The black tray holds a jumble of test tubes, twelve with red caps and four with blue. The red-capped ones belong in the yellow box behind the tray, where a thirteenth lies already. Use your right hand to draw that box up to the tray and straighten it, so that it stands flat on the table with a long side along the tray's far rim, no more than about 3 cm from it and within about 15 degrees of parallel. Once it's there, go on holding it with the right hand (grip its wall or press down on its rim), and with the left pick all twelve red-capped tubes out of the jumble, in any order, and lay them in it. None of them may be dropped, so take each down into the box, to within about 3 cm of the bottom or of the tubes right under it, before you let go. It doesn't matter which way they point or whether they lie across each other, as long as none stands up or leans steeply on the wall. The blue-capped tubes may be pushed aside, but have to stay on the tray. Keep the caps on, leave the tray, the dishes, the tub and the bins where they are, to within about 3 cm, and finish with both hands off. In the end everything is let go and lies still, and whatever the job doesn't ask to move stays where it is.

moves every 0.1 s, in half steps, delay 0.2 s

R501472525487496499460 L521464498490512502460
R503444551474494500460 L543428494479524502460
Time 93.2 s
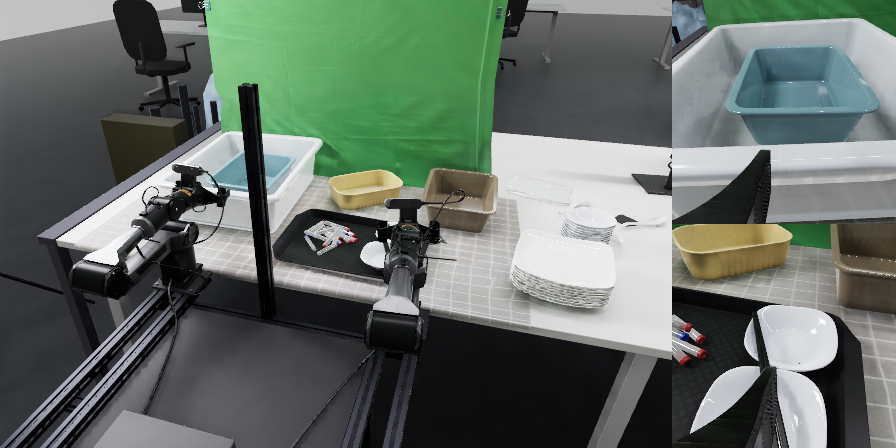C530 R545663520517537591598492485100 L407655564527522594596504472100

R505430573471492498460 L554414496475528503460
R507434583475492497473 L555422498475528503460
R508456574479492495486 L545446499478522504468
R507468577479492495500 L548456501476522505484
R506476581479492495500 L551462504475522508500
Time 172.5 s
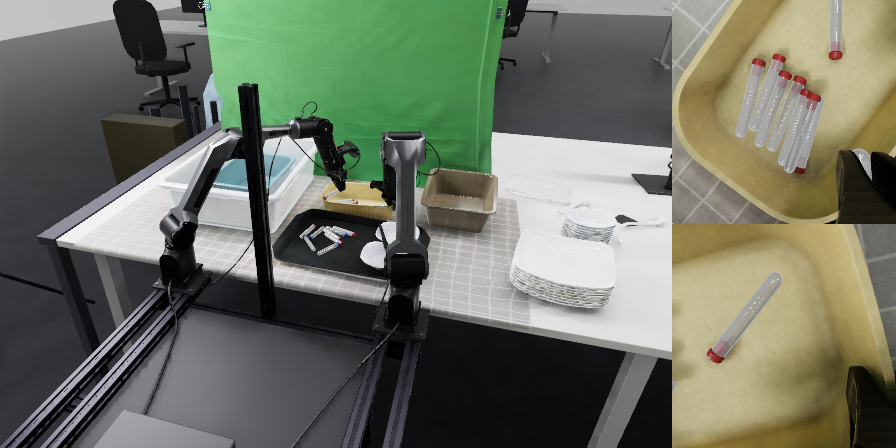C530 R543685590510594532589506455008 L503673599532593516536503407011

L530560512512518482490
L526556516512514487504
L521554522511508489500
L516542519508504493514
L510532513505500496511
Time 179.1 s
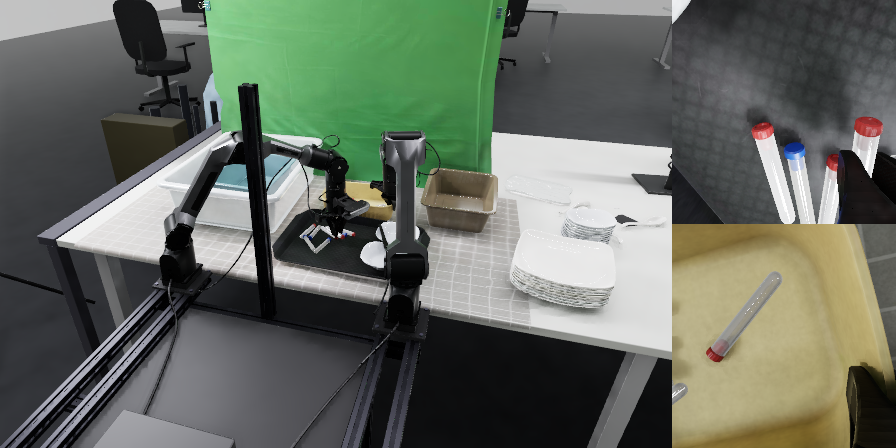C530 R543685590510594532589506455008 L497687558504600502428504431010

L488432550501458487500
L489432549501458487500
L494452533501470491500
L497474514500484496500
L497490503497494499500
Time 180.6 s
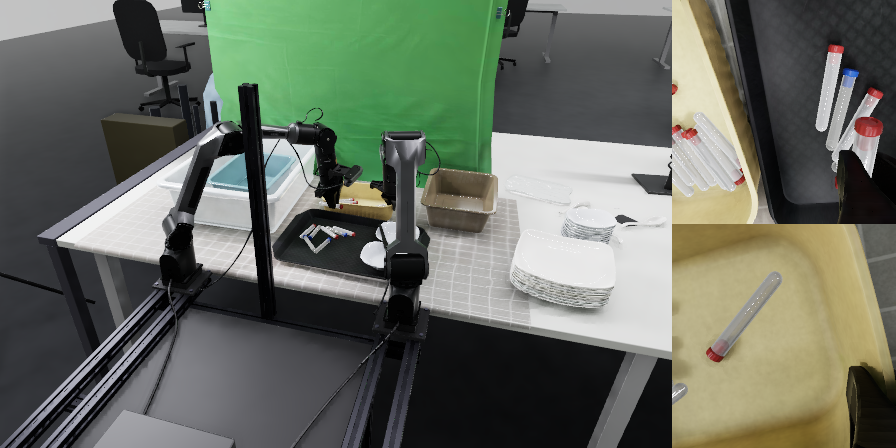C530 R543685590510594532589506455008 L495673569513599506452512413010

L505498530503490497500
L508494559506482493500
L511492582508474493500
L506496569507480495500
L506498571507480495500
L507496577508478493500
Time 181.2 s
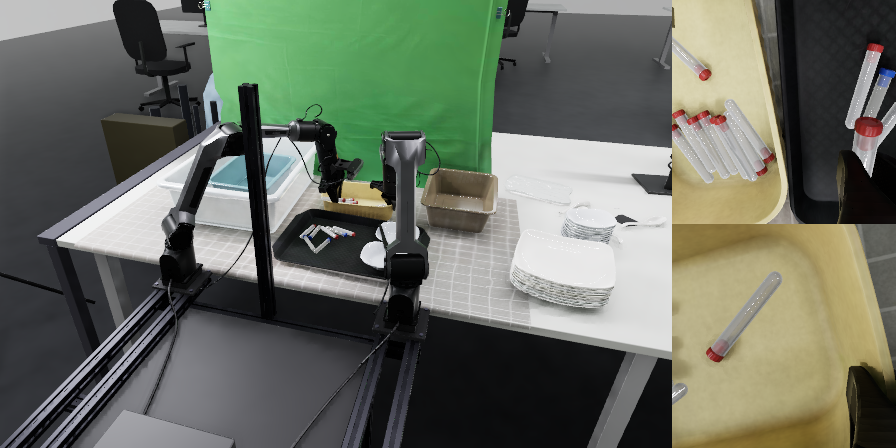C530 R543685590510594532589506455008 L498671579517598510463516408010

L511494588512476491500
L505496571510480494500
L505498567510482494500
L507496566510482492500
L510494574511480489500
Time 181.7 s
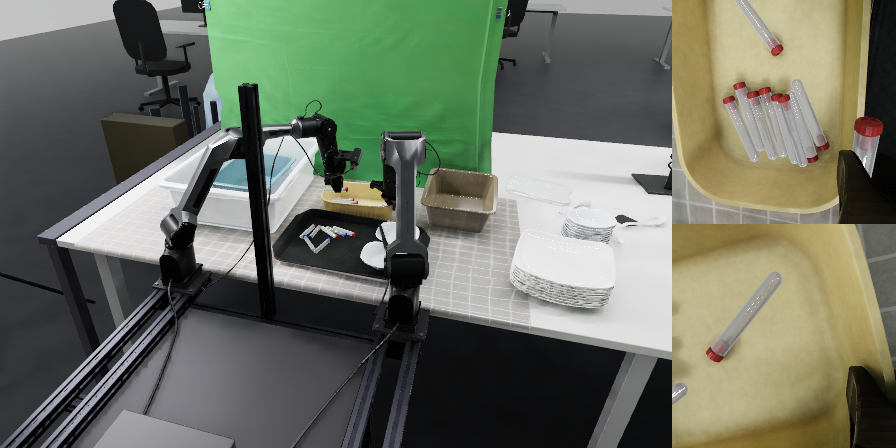C530 R543685590510594532589506455008 L500670593520596518478522405010

L508494581513478489500
L510506586513474489500
L514516591512470487500
L516522584511470489500
L516544567510470492500
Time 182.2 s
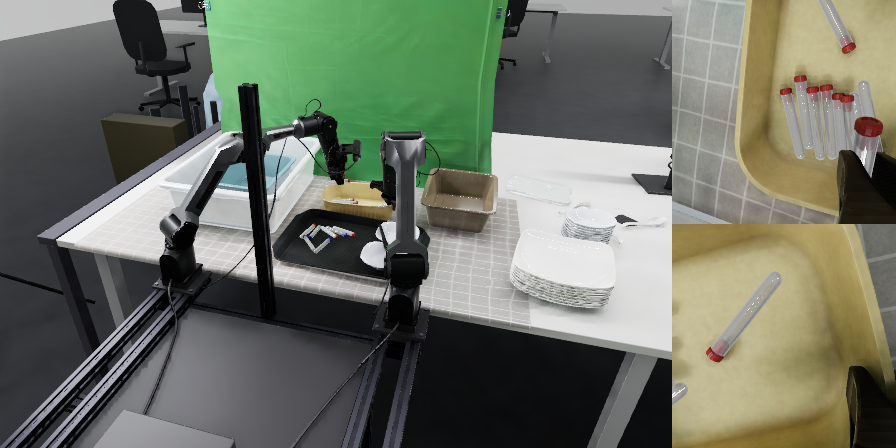C530 R543685590510594532589506455008 L502670607524593526495528404010

L513564549507472495500
L513576538504474499500
L516572535505480496500
L514564531507484495500
L513536523509492494514
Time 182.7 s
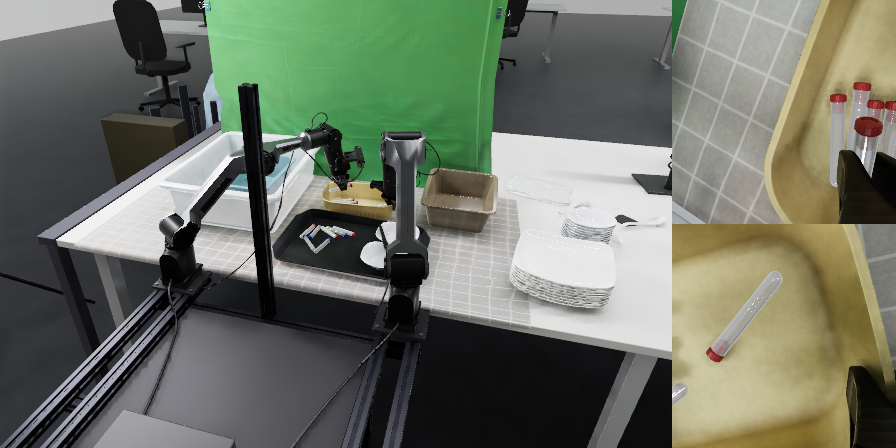C530 R543685590510594532589506455008 L504683617520593532515530406010

L508516516507496497508
L500478500508508503500
L494450490509518507500
L491438478511530513500
L491436467513540516500
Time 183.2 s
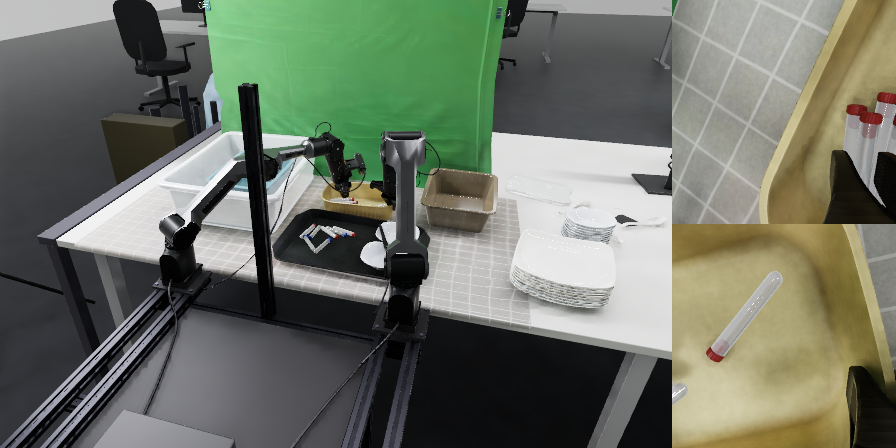C530 R543685590510594532589506455008 L504686619520591535518532407019

L489454451507546517500
L488470436500548517500
L487486423493546516500
L489496412490546513500
L496500435493532509500
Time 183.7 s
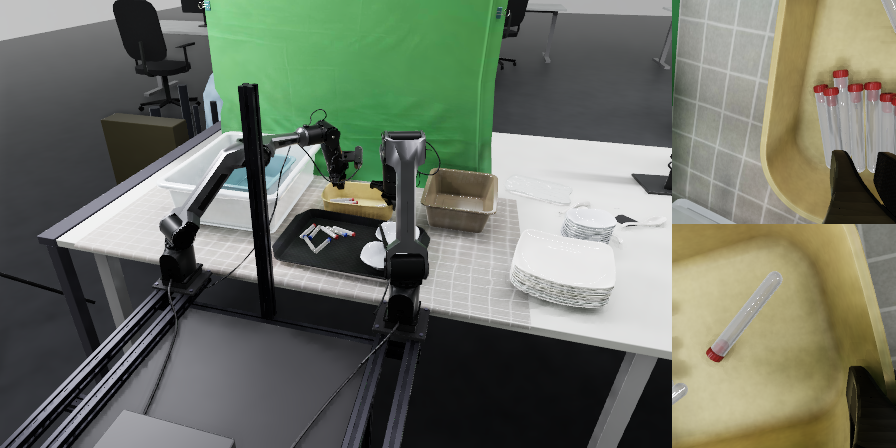C530 R543685590510594532589506455008 L501676609520593531487534407019

L496504435492534507500
L495506427492536507500
L494504442494530507500
L498502436494532507500
L495504427492536507500
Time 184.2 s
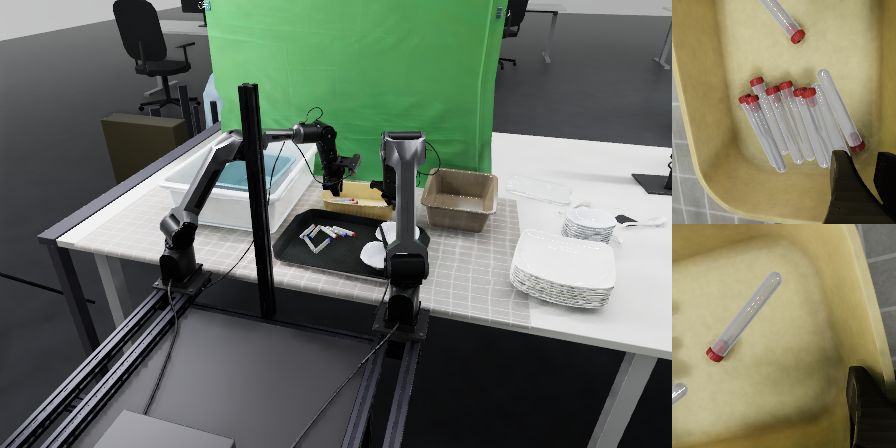C530 R543685590510594532589506455008 L498676595520596518464524410018

L494504440494530507500
L492506432492532507500
L489506423489536511500
L490506437493530509500
L488512432491534510500
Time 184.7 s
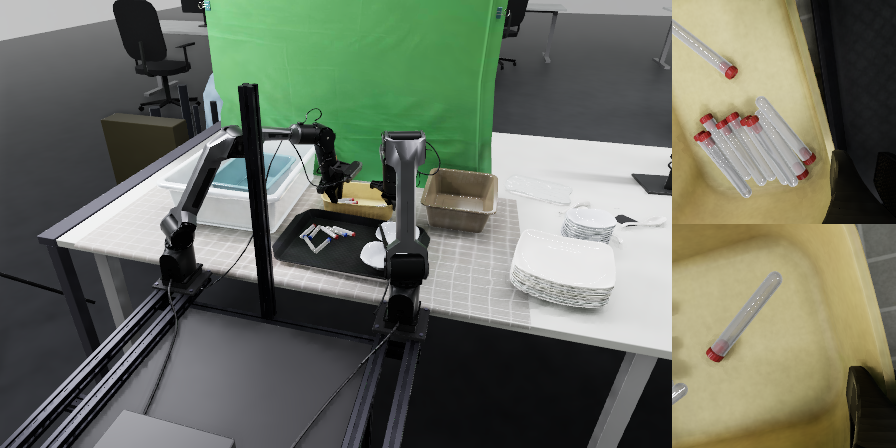C530 R543685590510594532589506455008 L497677583519598509446518418018

L486520426489536511500
L484534416488542513500
L485544418486544514500
L488536438491534510500
L493540462492520507500
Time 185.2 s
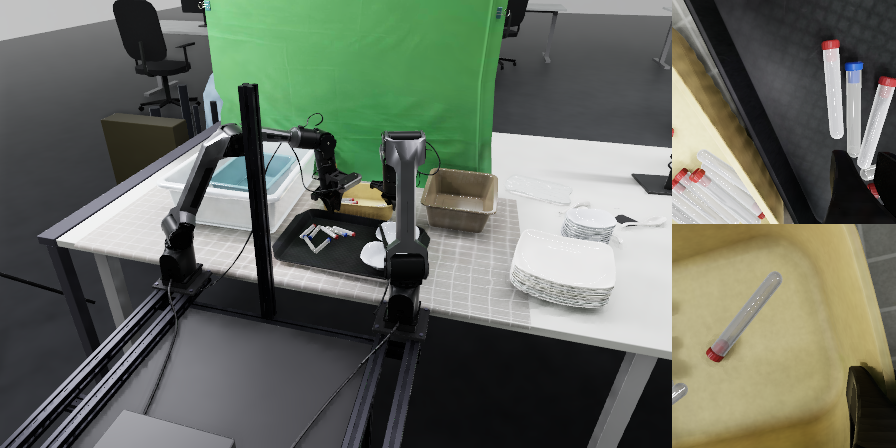C530 R543685590510594532589506455008 L495681569513599498427508432018

L496546480494510507500
L500550489496504506500
L500550489498504507500
L501544491500504504500
L503536492
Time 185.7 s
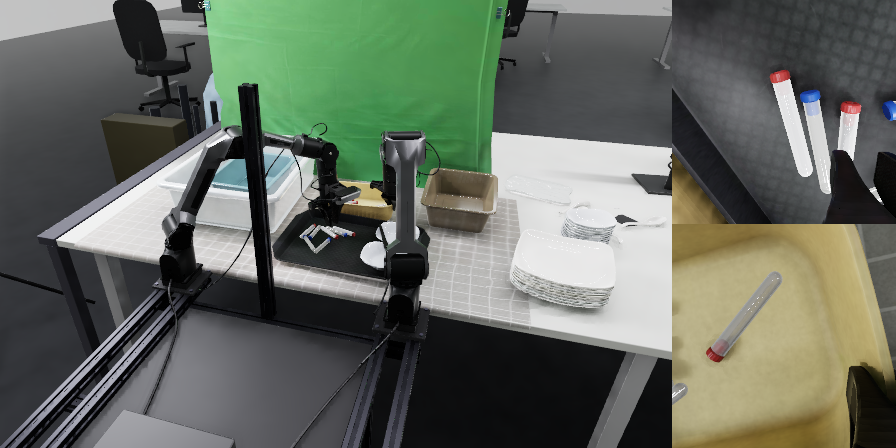C530 R543685590510594532589506455008 L494687565507599492422501437018

L502532495499504503500
L502530495
L502530495500502504500
L502528495
L504522494
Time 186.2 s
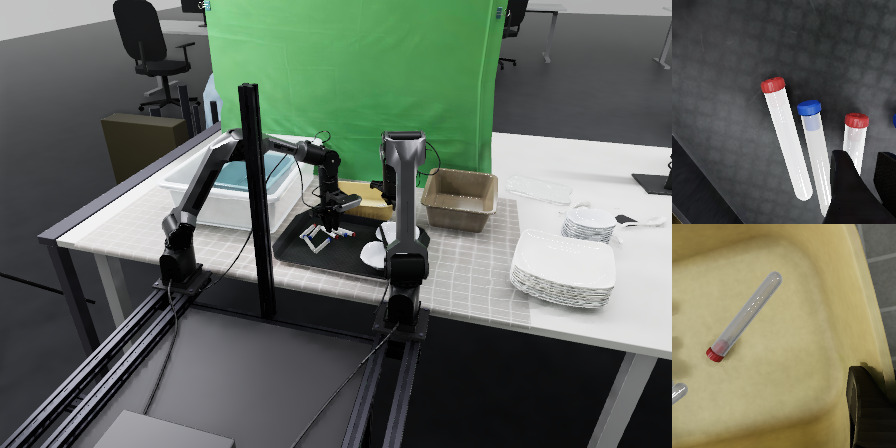C530 R543685590510594532589506455008 L494692564505599491422499438018

L505514496
L503512497
L501510497
L501510497
L501512497
L501510497
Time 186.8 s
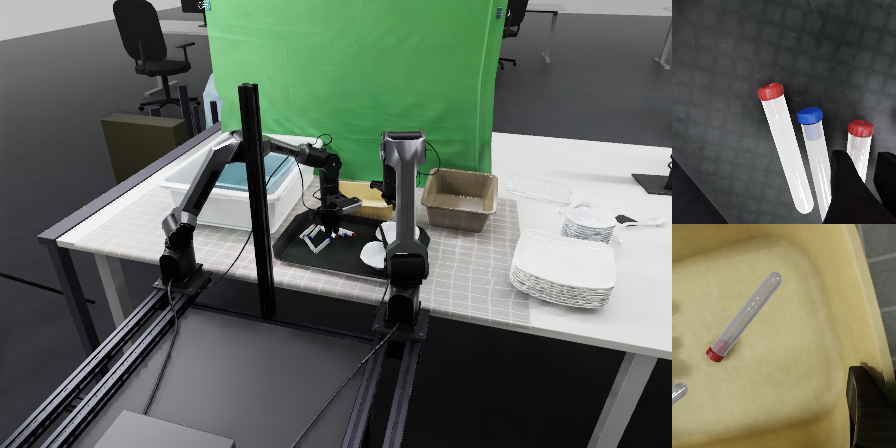C530 R543685590510594532589506455008 L494694564505599491422499438018

L499508498
L498504501
hold
hold
hold
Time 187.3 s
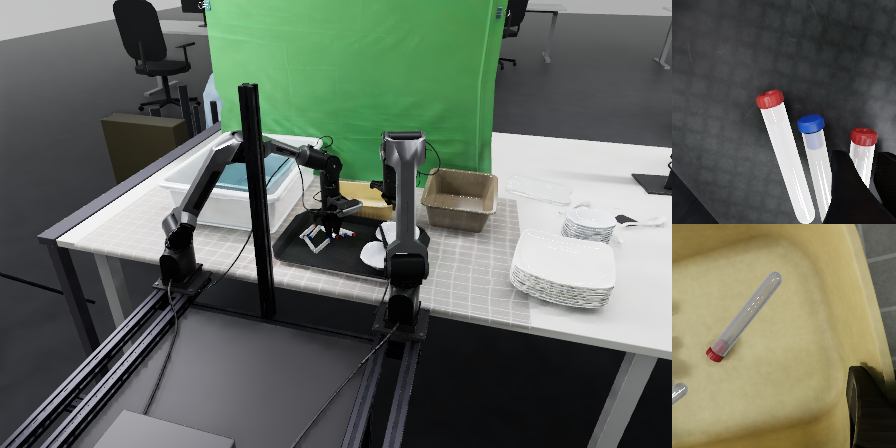C530 R543685590510594532589506455008 L494695563505600492421499438018

hold
L500500500500500500489
L500500500500500500489
L500474504501494497495
L499450509504488494500
L504424531509474490500
L507406555511466485500
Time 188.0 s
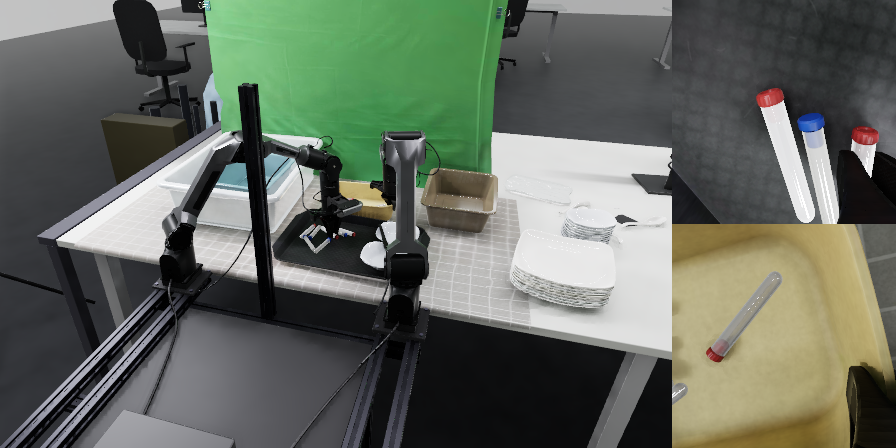C530 R543685590510594532589506455008 L495694564506600492422500437011

L508404568513460484500
L504404576513458484504
L504406576513456484500
L503408574513458484500
L500432549508470488500
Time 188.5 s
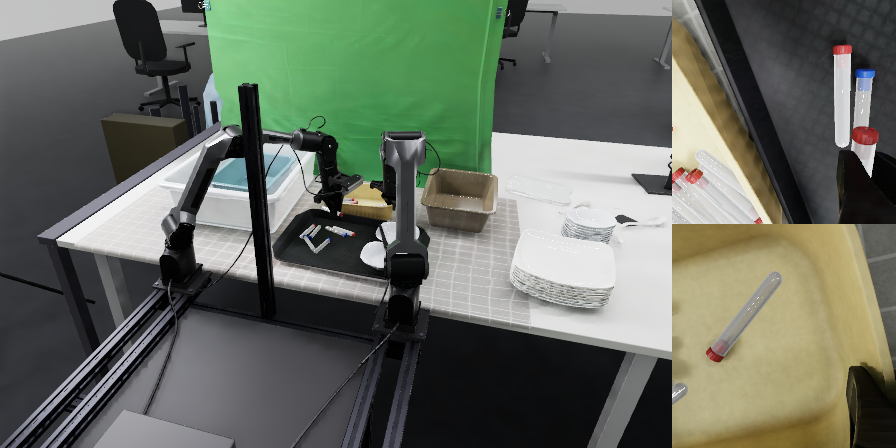C530 R543685590510594532589506455008 L498678576516599505440514421011

L498458527504484494500
L495476510501492497500
L495484504
L497486503
L497486503
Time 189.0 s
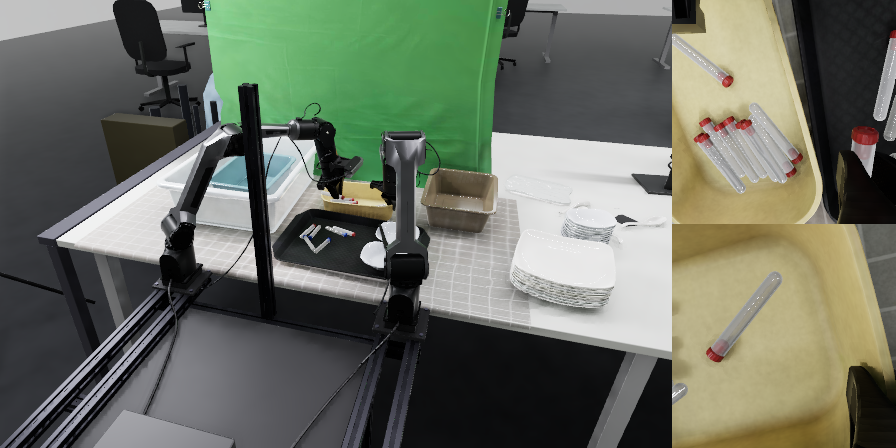C530 R543685590510594532589506455008 L498671582520597510451519415011

L496486501
L499488503
L499492503
L499496503
hold
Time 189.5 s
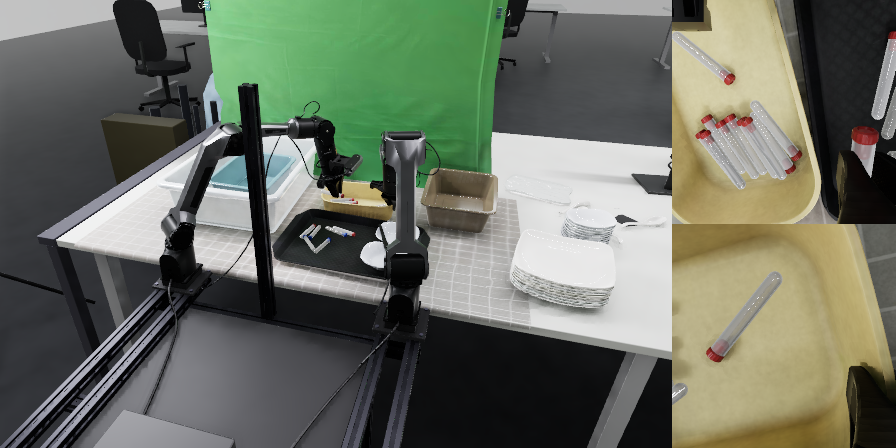C530 R543685590510594532589506455008 L498670582520597511452519414011

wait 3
L505498530497486493500
L510494558495472487500
L508498553496476489500
L510510552491472488500
L514518552488468485500
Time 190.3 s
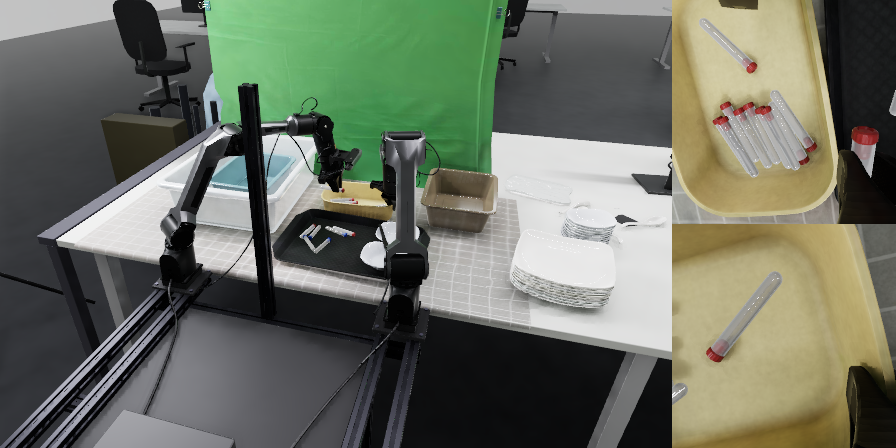C530 R543685590510594532589506455008 L498667588523597513460521411011

L523536547483462485500
L522552541481458486500
L526574526483456485500
L530586516486456482500
L526564507492470484500
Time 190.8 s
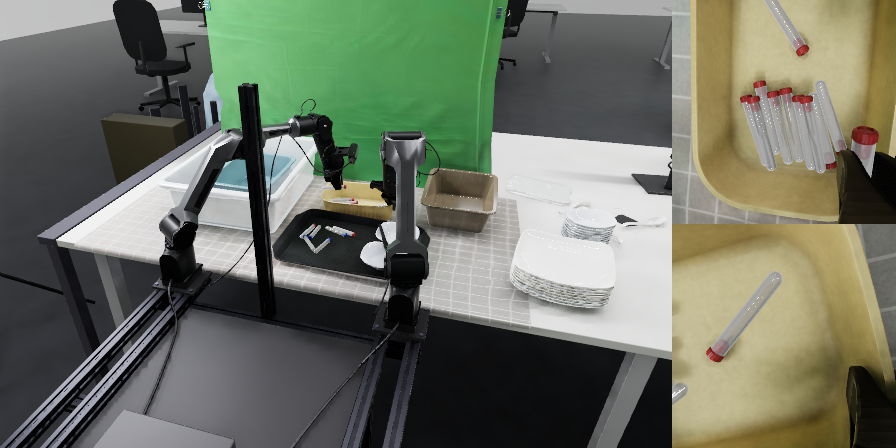C530 R543685590510594532589506455008 L500673598527595512488516402011

L523560504493480488500
L523556504494486491500
L518546502497490493514
L513534499496494495510
L502492493501506497506
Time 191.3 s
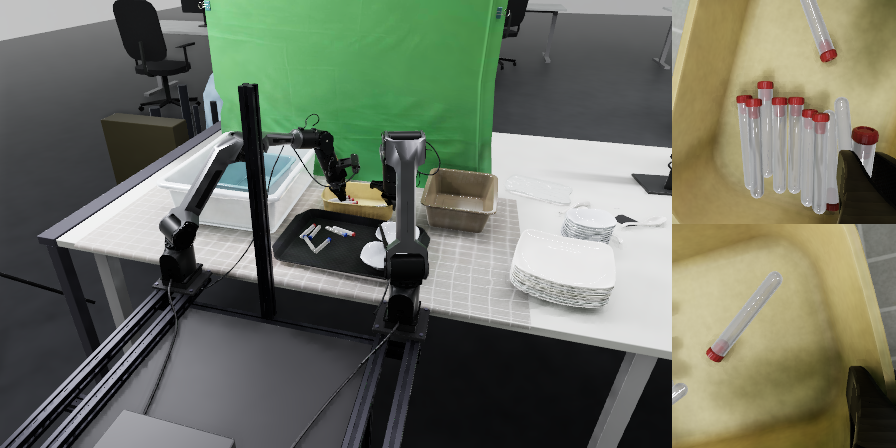C530 R543685590510594532589506455008 L503684600532594513505512401014

L494456485504516500500
L494446468506528504500
L497446454505538507500
L508470434501542508500
L519490413497544510500
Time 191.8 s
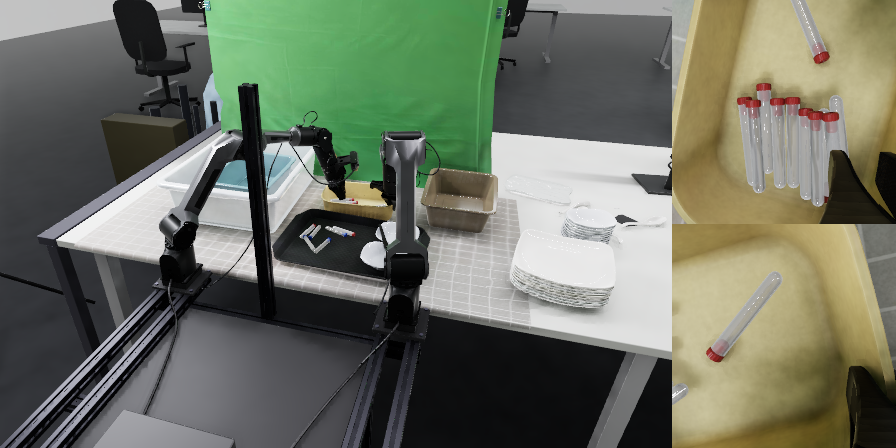C530 R543685590510594532589506455008 L502677598532594513496515401021

L521500429496532506500
L522508425494532507500
L522514418494534507500
L519514428494530507500
L522518420494532507500
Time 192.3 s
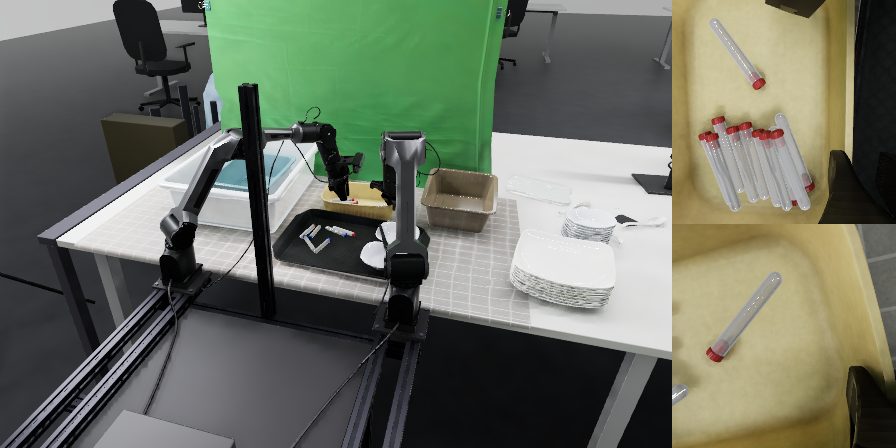C530 R543685590510594532589506455008 L505675585529596505472513405021

L523522416493536509500
L517522429492530507500
L519538428493532509500
L518550426493534509500
L516548438493530509500
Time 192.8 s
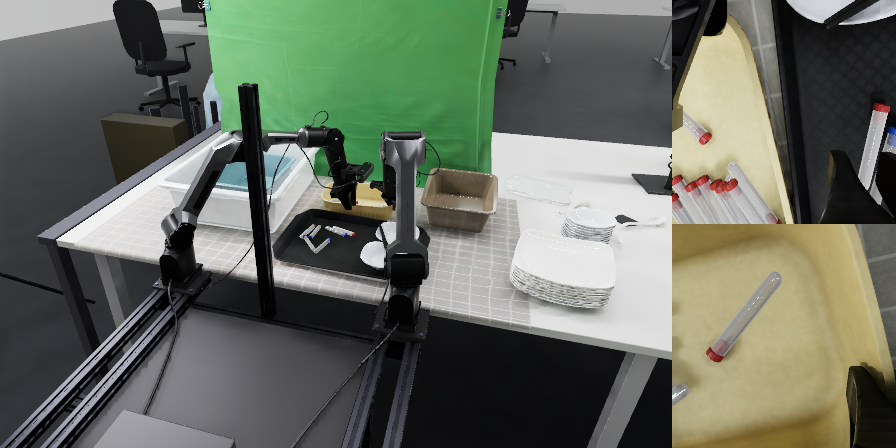C530 R543685590510594532589506455008 L509677572526597497453510412021

L516564453493520509500
L515578466492510512500
L515580477492504512500
L512566480493502509500
L509550486494502507500
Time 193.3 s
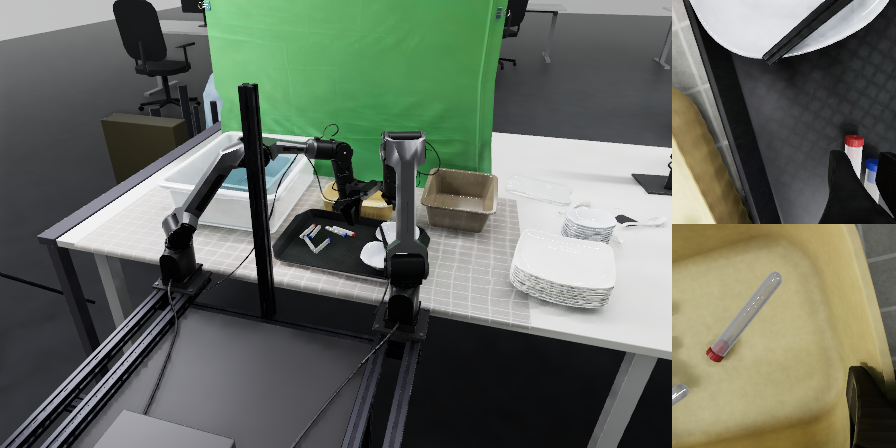C530 R543685590510594532589506455008 L511689565518598491442503419021

L499530492
L490518497
L482514503
L479512506
L480508510
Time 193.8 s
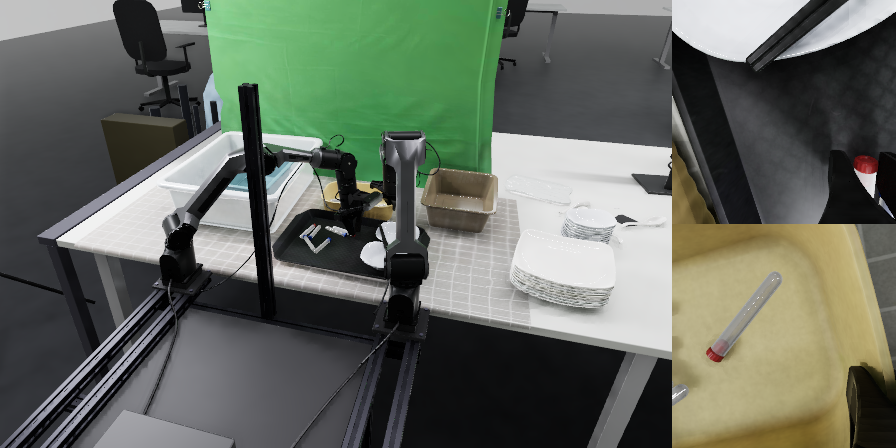C530 R543685590510594532589506455008 L510694564514598489442499419021

L487504510
L490504506
L490506506
L490506506
L493506505
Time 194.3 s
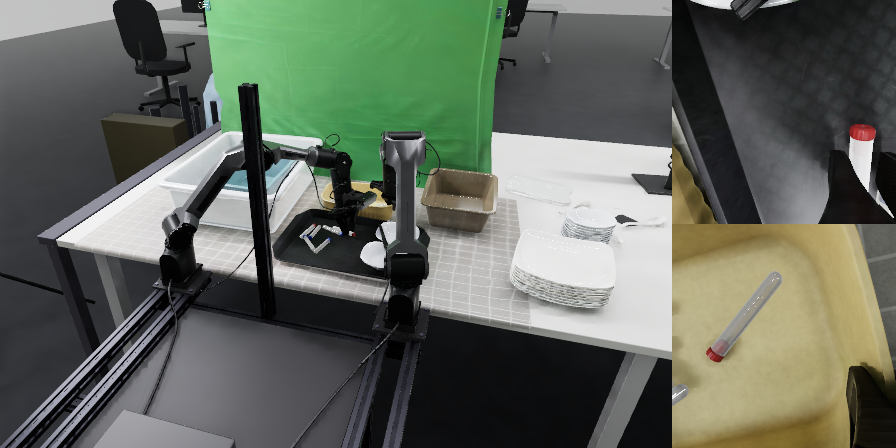C530 R543685590510594532589506455008 L506694567513598488442498419021

L498506501
L501506497
L502506495
L502506495
L503504497
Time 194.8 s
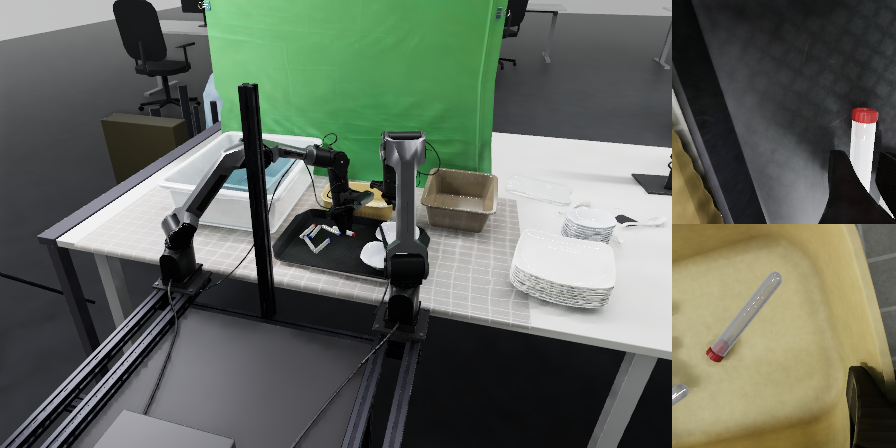C530 R543685590510594532589506455008 L505694568514598488441498419021

hold
hold
hold
hold
L500500500500500500486
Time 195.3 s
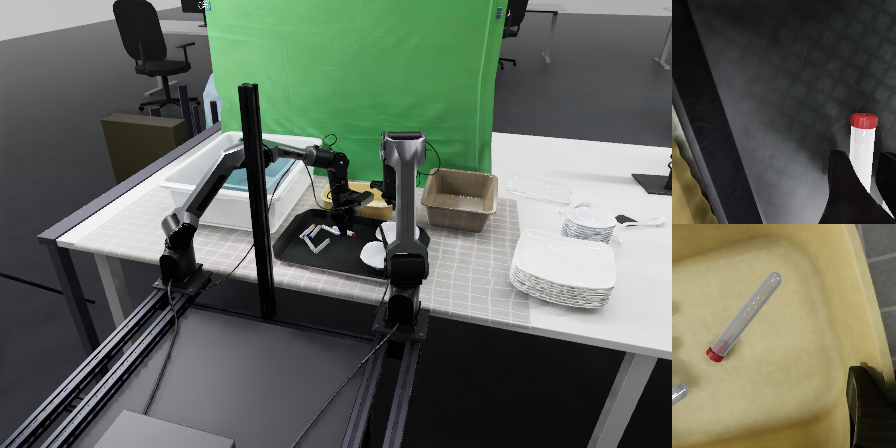C530 R543685590510594532589506455008 L505695567515598487441498419021

L500502500500500500486
L493474498503492501494
L486444497505486502500
L463420487508474503500
L438410479510466505500
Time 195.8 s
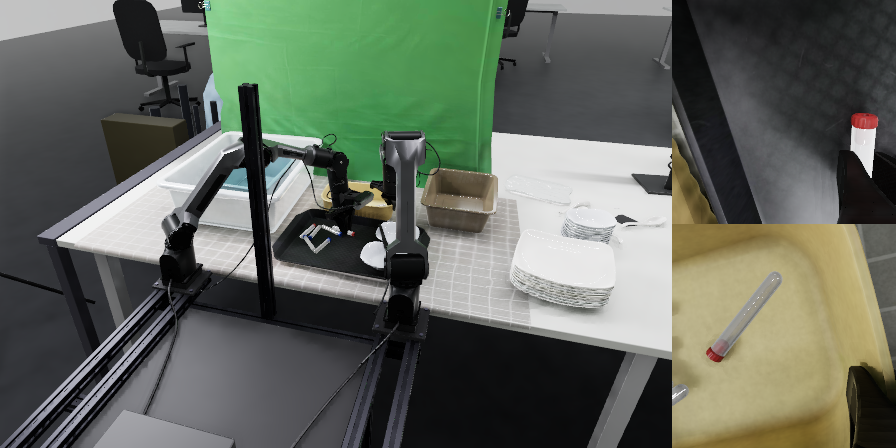C530 R543685590510594532589506455008 L505692567516598489444500417011

L422412466511462506504
L419416463513460506500
L419416463515458505500
L420416467515458505500
L447444480510472505500
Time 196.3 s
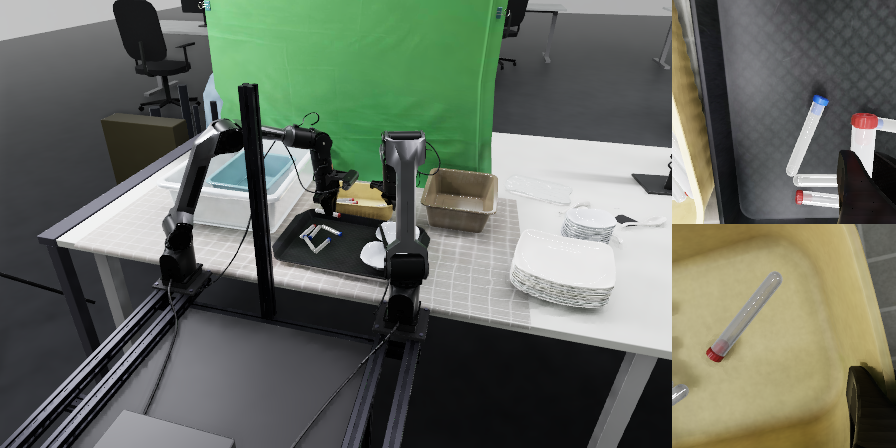C530 R543685590510594532589506455008 L490673562514599500467505406010

L470474490506484504500
L485496495502494506500
L491504495500498506500
L492502497
L495502498
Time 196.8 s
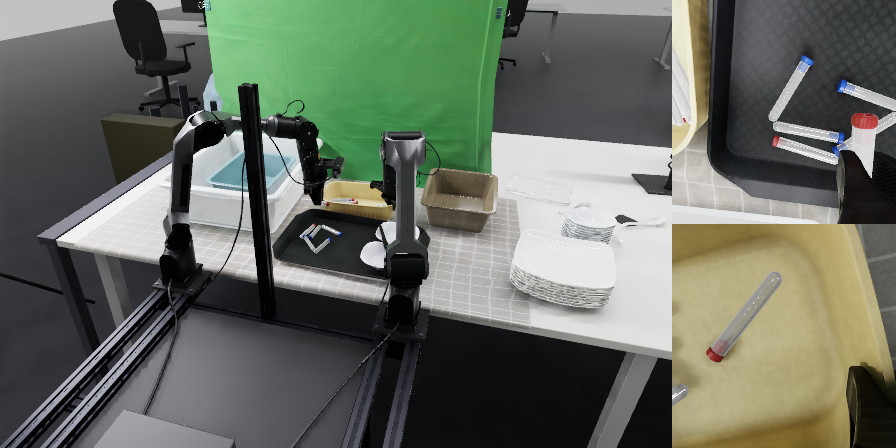C530 R543685590510594532589506455008 L484665559515599507479510403010

L497502499
L497500499
hold
hold
hold
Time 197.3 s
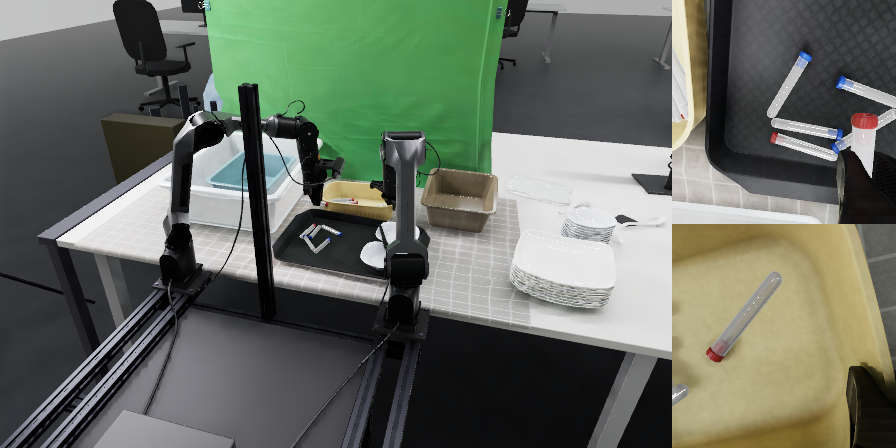C530 R543685590510594532589506455008 L484665559513599507479510403010

hold
L512500530500496496500
L521502558500492494500
L526504576500488494500
L525506585499486492500
L527506584498486490500
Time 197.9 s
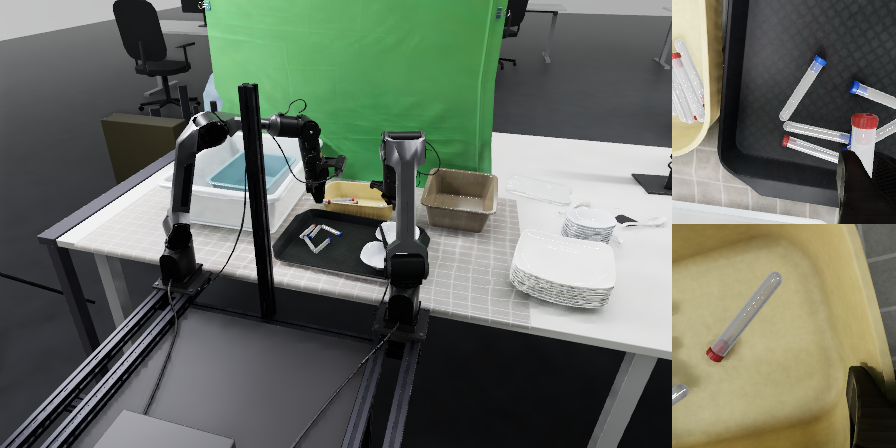C530 R543685590510594532589506455008 L486665566515599509483511402010

L525506580497488488500
L528504581497488488500
L528504581497488488500
L527504580499488487500
L525504580501488487500
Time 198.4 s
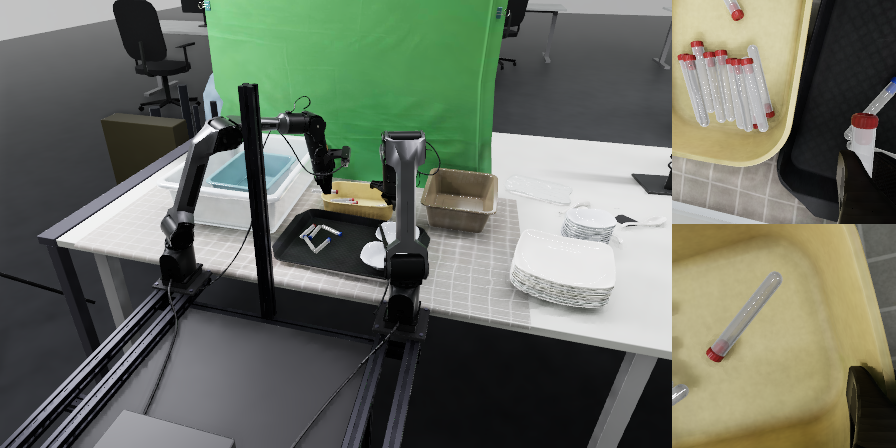C530 R543685590510594532589506455008 L492666583521597511493512401010

L527504584502488484500
L527502584503486481500
L528520577500486483500
L531536572497484486500
L531540561496486489500
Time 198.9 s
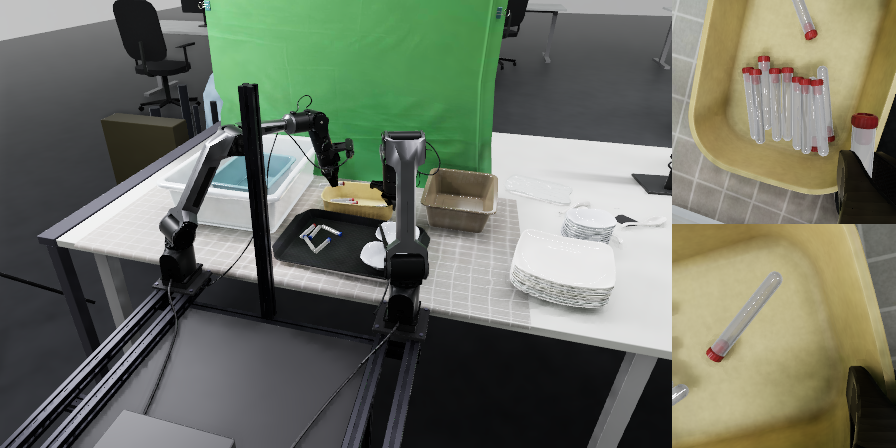C530 R543685590510594532589506455008 L497668599527595514503513401010

L527556541493484494500
L522568523488484498500
L516566513487486501500
L514560509491490499500
L511552506495492498500
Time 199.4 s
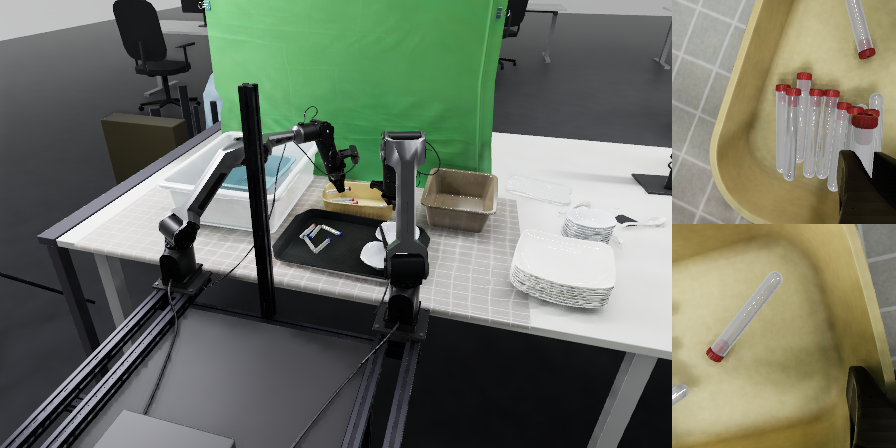C530 R543685590510594532589506455008 L502681607527595512513509401010

L510530505498496494514
L509514507500496494508
L501476502499488492500
L491446499497480488500
L485434489496470484500
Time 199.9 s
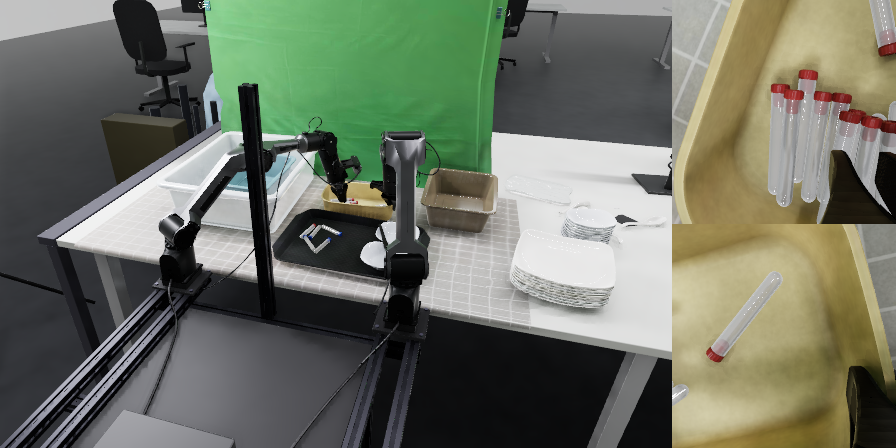C530 R543685590510594532589506455008 L503687607526596511517506402019

L483430483495462483500
L477448470496456491500
L469464459496454500500
L465482443497456508500
L461494434498458512500
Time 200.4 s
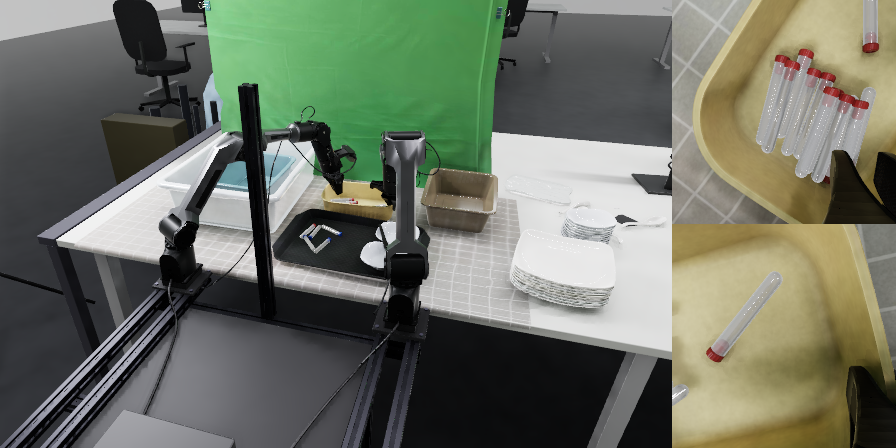C530 R543685590510594532589506455008 L497676602526595514542502409019

L474498456500472506500
L473500455500470506500
L471502447499468509500
L478500459500474506500
L476502451499472509500
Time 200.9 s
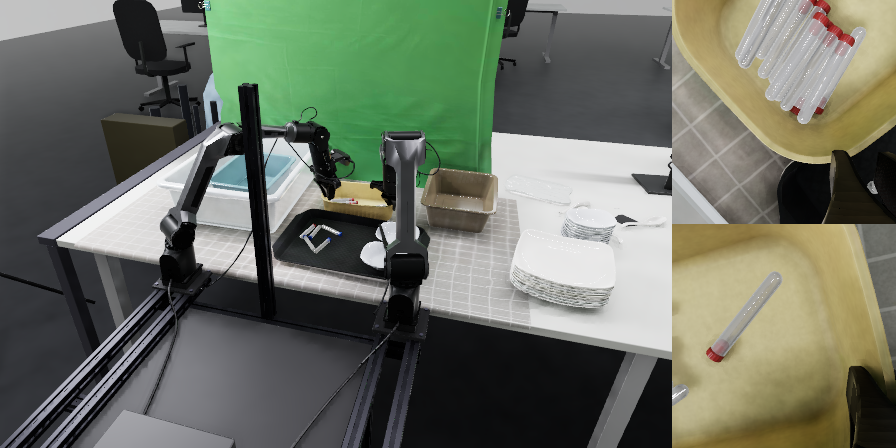C530 R543685590510594532589506455008 L490676589513598517562505422019

L466504440498466512500
L470502452497472510500
L469508448495470510500
L465514443496466512500
L455530436495460515500
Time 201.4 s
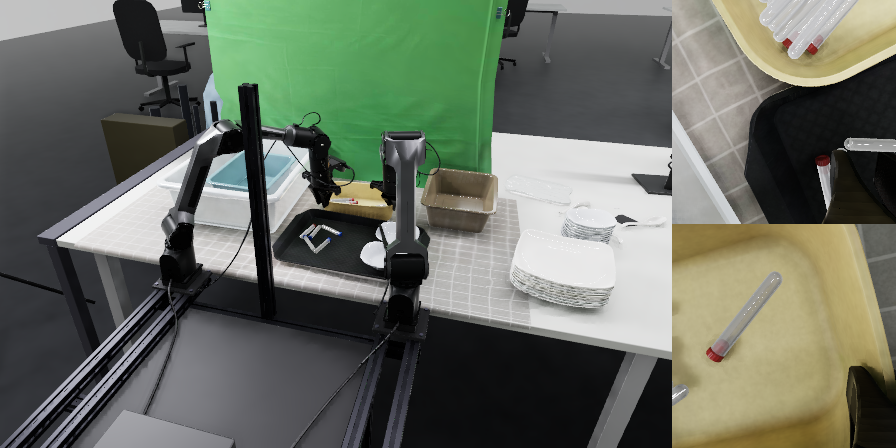C530 R543685590510594532589506455008 L486677579504598518575509435019

L453538437496460517500
L463532456496470512500
L473536481495484510500
L480538497495494510500
L483542505495498510500
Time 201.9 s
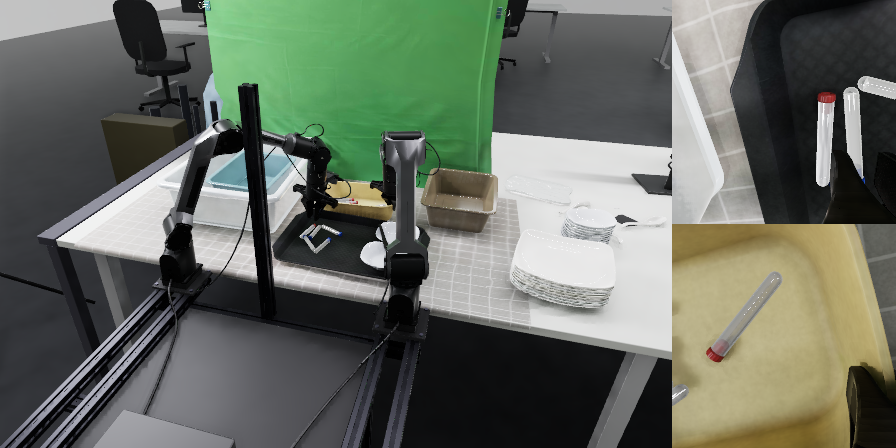C530 R543685590510594532589506455008 L479683568490598515587516453019

L483544505495498510500
L483538507495500509500
L486532508496500506500
L488528509
L490526506498500505500
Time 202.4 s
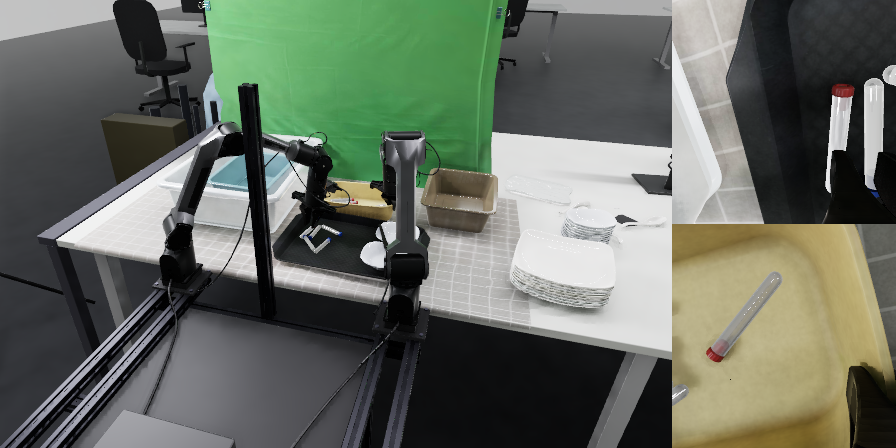C530 R543685590510594532589506455008 L476689568484598512586520453019

L491526506
L491526506498500505500
L494520507
L495514509
L497510508
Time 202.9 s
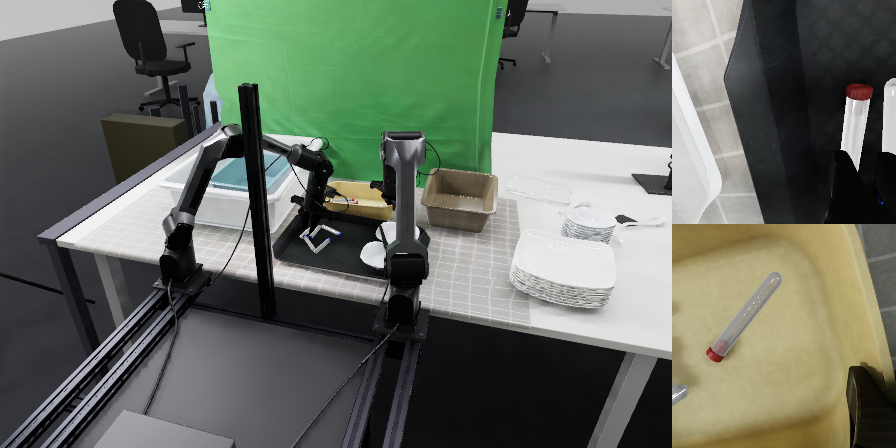C530 R543685590510594532589506455008 L475693568480598510585522453019

L497508508
L498506507
L497506508
L498506505
L497506503
L498504501
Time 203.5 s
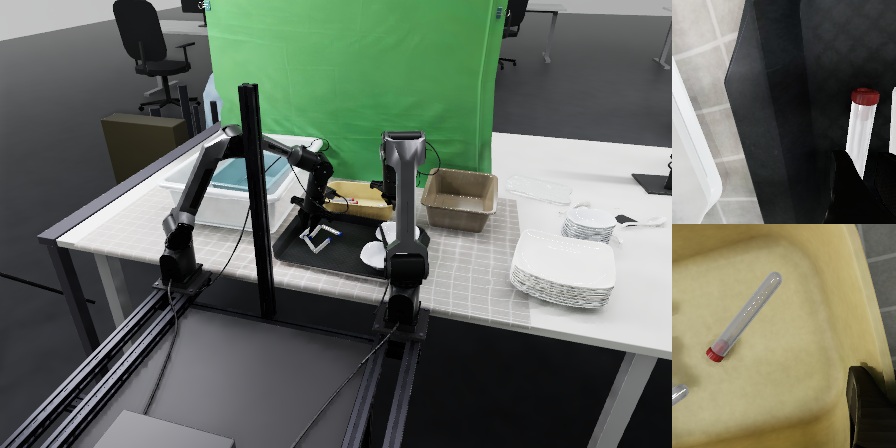C530 R543685590510594532589506455008 L474694569481598510586522453019

hold
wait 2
L500502500
L500506500
L498504501
hold
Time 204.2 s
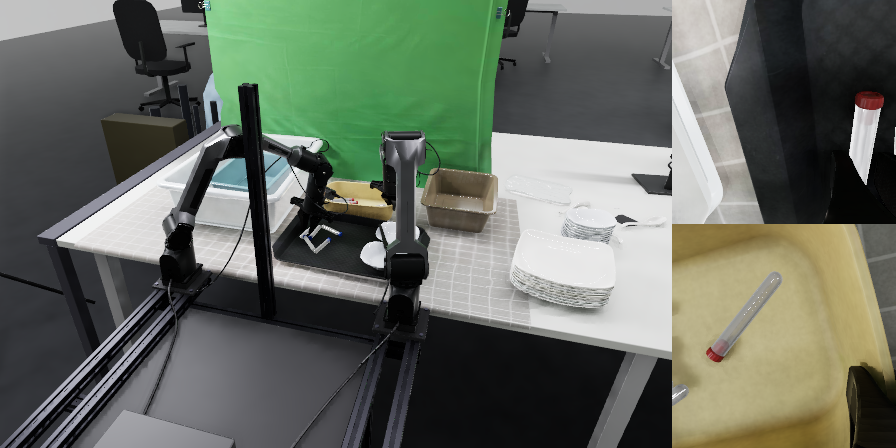C530 R543685590510594532589506455008 L474694569480598510585522453019

L500500500500500500489
L500498500500500500489
L511476500500506496495
L520456501501512491500
L538436515502520482500
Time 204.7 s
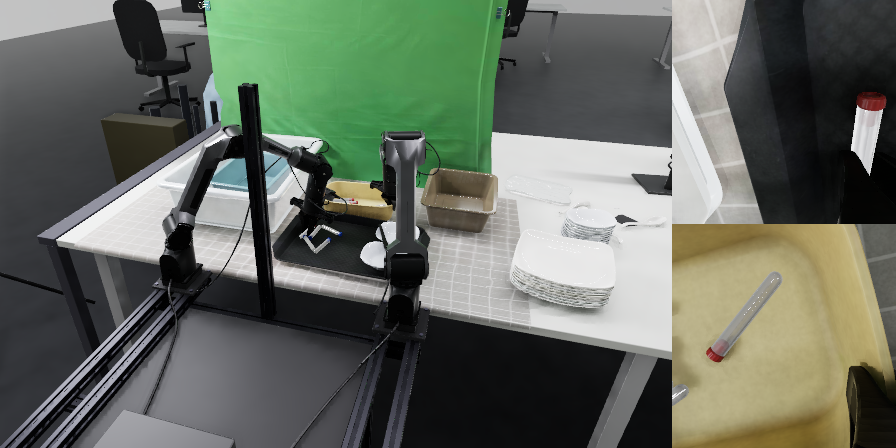C530 R543685590510594532589506455008 L474695569480598510585522452010

L552420527503526475500
L556420534502530473500
L554424534502532473500
L555426536502532473500
L555426536502532473500
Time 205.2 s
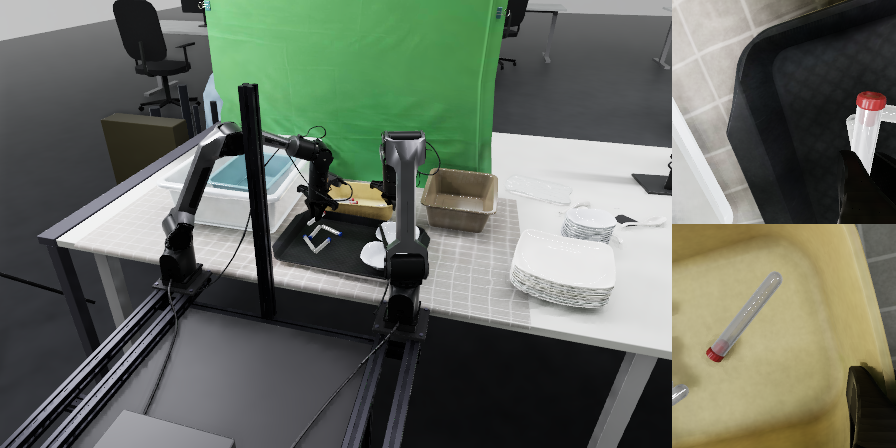C530 R543685590510594532589506455008 L483683575496599514577512438010

L556424538502532471500
L555426536502532473500
L539448521499522481500
L519474505498512490500
L507492495497504497500
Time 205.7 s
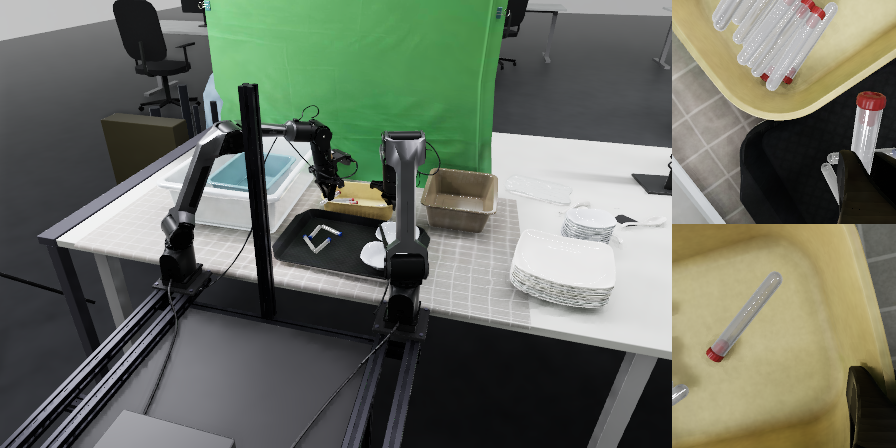C530 R543685590510594532589506455008 L494670584517597515563502422010

L503496492
L503496492
L503494492
L504494494
L503494497
hold
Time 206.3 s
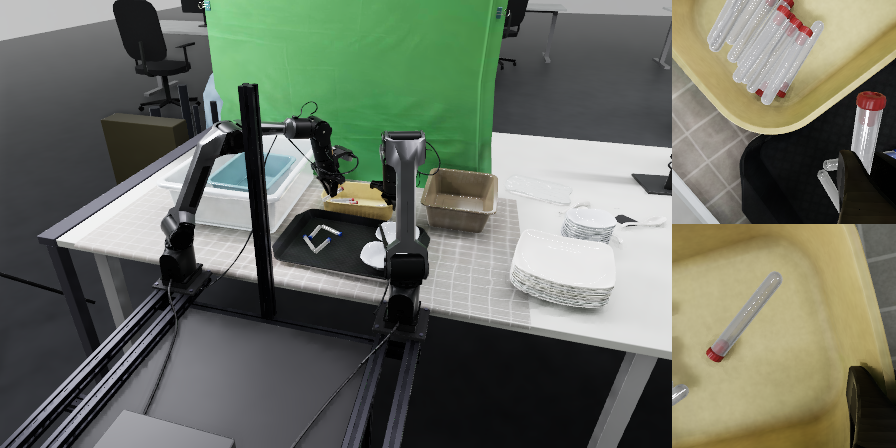C530 R543685590510594532589506455008 L494670583518598514562500421010

hold
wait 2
L504496531506512500500
L508494559510522498500
L509494565512524497500
L506498575514528499500
